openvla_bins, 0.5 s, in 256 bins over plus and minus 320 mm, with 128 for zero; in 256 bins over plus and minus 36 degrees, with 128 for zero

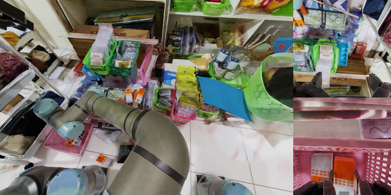R -400 231 702, -2 63 78, 98 16 -10, 35. L -409 -227 384, 6 -4 100, -100 -4 6, 87. Camera 750, -3 -51 -86

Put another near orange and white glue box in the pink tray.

128 127 126 128 128 128 132 128 128 128 128 128 128 254
